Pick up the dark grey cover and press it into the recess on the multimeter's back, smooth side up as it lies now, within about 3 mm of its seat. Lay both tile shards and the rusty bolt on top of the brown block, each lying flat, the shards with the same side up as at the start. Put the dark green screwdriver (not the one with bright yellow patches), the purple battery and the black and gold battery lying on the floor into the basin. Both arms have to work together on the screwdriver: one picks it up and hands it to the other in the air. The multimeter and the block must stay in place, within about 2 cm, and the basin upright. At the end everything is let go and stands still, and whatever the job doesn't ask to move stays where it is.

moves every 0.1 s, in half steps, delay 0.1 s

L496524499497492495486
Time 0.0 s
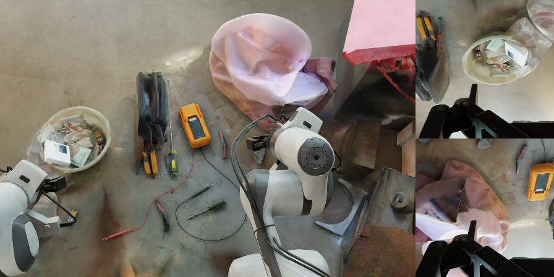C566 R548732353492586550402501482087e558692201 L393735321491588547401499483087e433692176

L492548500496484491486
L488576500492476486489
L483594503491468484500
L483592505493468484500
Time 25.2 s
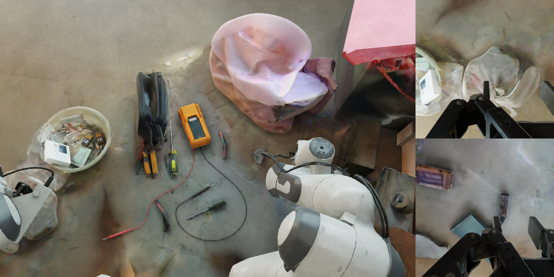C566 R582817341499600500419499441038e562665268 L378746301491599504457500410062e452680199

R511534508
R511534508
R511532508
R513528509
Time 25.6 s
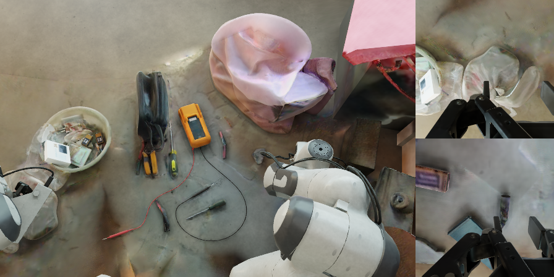C566 R582820341499600500419499441038e560666273 L378746301490599505458500409062e453680199

R513522507
R513516509
R513512509
R512510511
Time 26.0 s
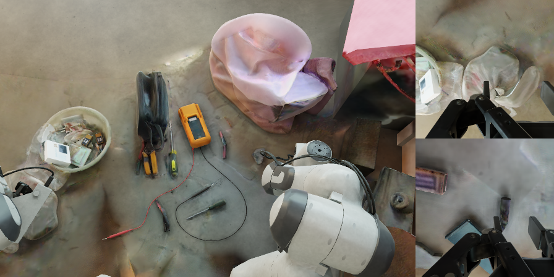C566 R582822341499600499419499441038e559666276 L378746301490599505458500409062e453680199

R512508511
R513508507
R509506506
R507504505
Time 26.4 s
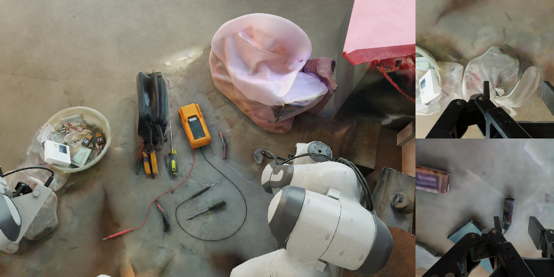C566 R583823342500600500419500441038e559666278 L378746301490599505458500409062e452680199

R503500505
hold
hold
hold
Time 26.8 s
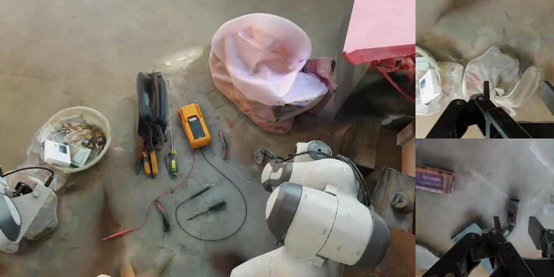C566 R584823343500600500420501441038e558666280 L378746301490599505458500409062e452680199

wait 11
R498500498
R499500496
R499500496
R499500496
hold
hold
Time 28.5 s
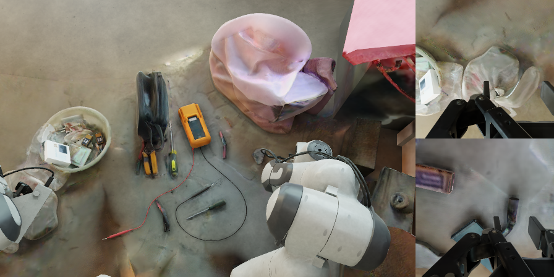C566 R583823342500600500420500441038e558666279 L378746301490599504458500409062e452680199

hold
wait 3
R502510500
R500518500
R500524500
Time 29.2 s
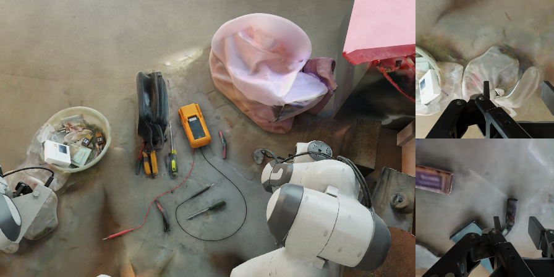C566 R583823342499600500419500441038e558666280 L378746301490599504458500409062e452680199

R502530502
R503532507501494496500
R505532507499494496500
R507532507499494494500
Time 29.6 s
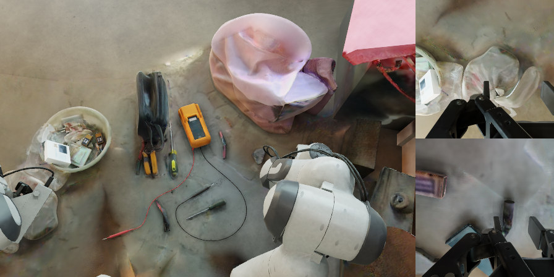C566 R582825341497600500419498442038e557667282 L378746301490599504458500409062e453680199

R510526510499496494500
R514522511501496494500
R516518511501496494500
R516514511501496494500
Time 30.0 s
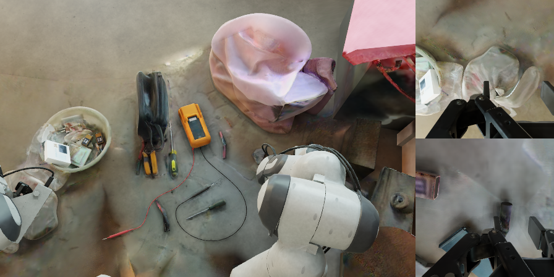C566 R581827341498600500419498441038e555668286 L378746301490599505458500409062e453680199

R516512511501496494500
R514510513
R514510513
R514510513
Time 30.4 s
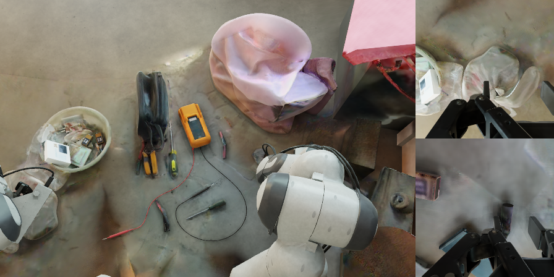C566 R582828341498600500419499441038e554668287 L378746301490599505458500409062e453680199

R513510509
R509508506
R506506503
hold
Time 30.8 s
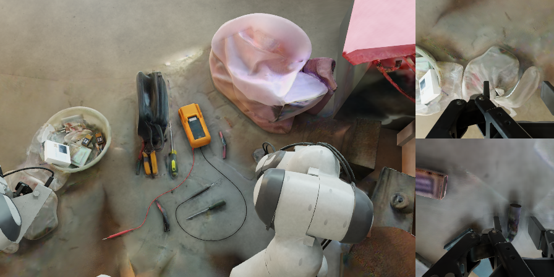C566 R583829342500600500420500440038e554669290 L378746301490599505458500409062e453680199

hold
hold
hold
hold
R498498498500502502462
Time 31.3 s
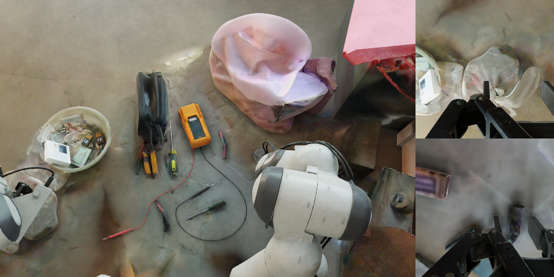C566 R583829343500600500420500440038e553669290 L378746300490599505458500409062e453680199

R498498498500502502462
R498498498500502502464
R497494495500500502475e505496487
R495494495500500502484
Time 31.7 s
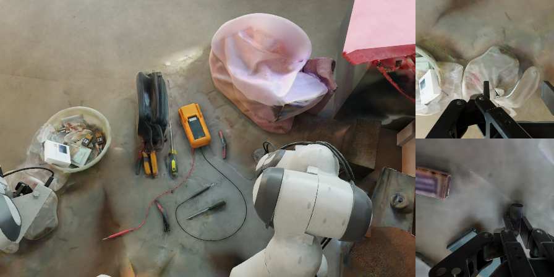C566 R584829343500600501420501440013e553669290 L378746300490599505458500409062e453680199

R495494495500500502487
R495494495500500502487
R495494495500500502487
R495494495
R495494495
R493494495
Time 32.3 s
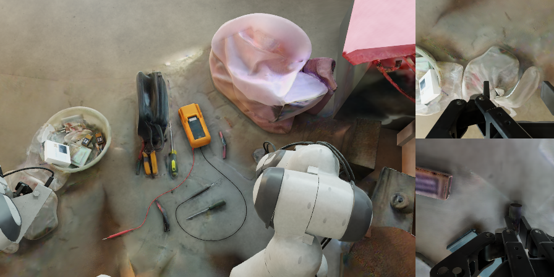C566 R584829343501600500420501440013e554669290 L378746300490599504458500409062e453680199

R491494496
R490496498
R492498500
R496500501
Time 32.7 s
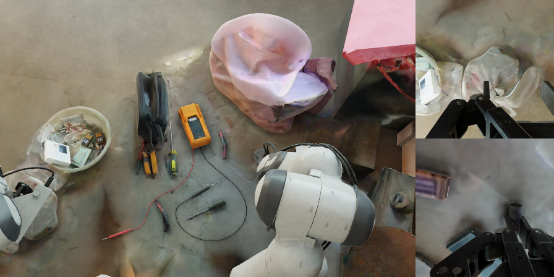C566 R583828342499600501420500440013e554668288 L378746300490599505458500409062e453680199

hold
hold
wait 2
R500494498
R499484496
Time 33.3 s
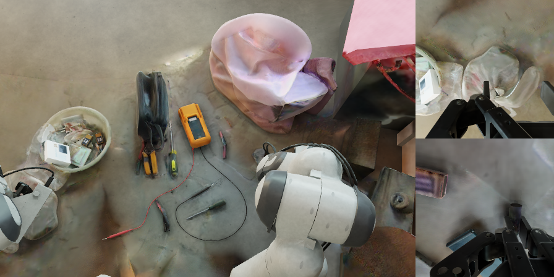C566 R583828342499600500420500440013e555668287 L378746300490599504458500409062e453680199

R489478486
R478472477
R481442482502504502490
R490412490501506504490
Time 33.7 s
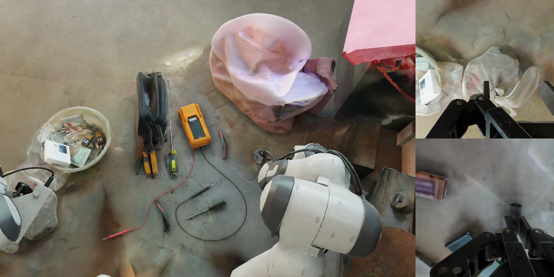C566 R582825339501600498420500439013e558667280 L378746300490599504458500409062e453680199

R535392511503516505490
R578384527503526507490
R601400536501528504490
R607418535498528502490
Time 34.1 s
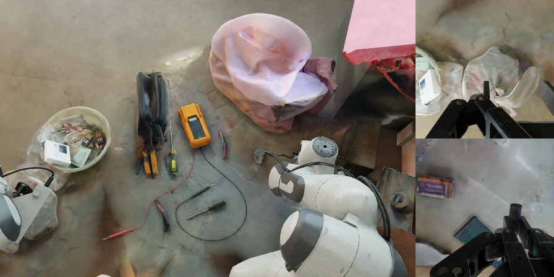C566 R588811341498600498415497448013e563665264 L378746301490599505458500409062e453680199

R599438534496524499490
R572460526496518499490
R584452531496524499490
R603442536496530499490
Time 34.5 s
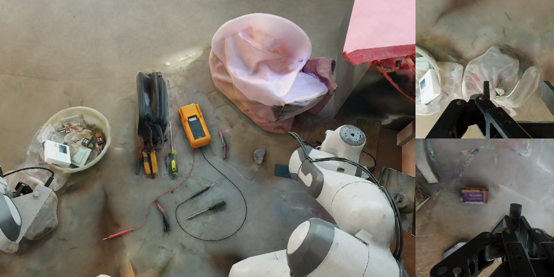C566 R600803344497600498409497458013e565666260 L378746301490599505458500409062e453680199

R626424541498540500490
R638414545500544498490
R628424541501542496490
R615440539499538496490
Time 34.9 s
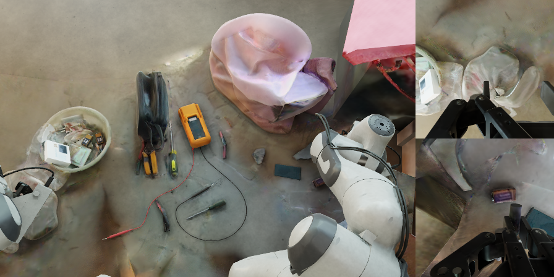C566 R617791349497600500403497477013e565666262 L378746301490599505458500409062e453680199

R603454536499534496490
R578472529497524495490
R580476530495522495490
R578480527494522497490
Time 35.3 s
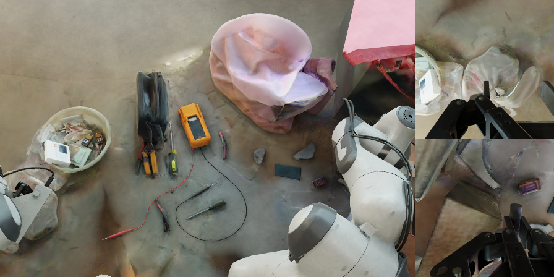C566 R629785352498600502400498491013e565666267 L378746301490599505458500409062e453680199

R582480528496522497490
R578482527496520497490
R561488524496514497490
R550492524496510497490
